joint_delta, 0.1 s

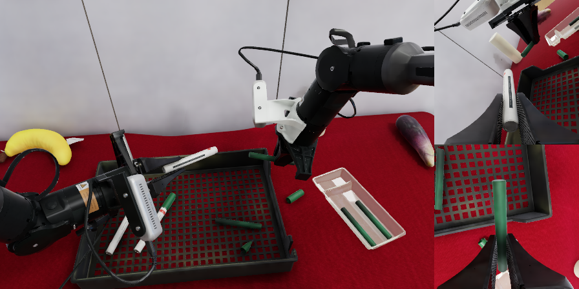R joints 16 115 -82 10 47 -73, 413 -133 120, 20 26 -94, 98 -11 18, 8. L joints -14 113 -39 46 -64 33, 367 59 166, 54 -82 -17, -64 -28 -72, 13. Camera -16 6 570, 73 -4 -69, -8 -100 -3

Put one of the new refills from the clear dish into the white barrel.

R522507465515502448492 L495498504489500717487
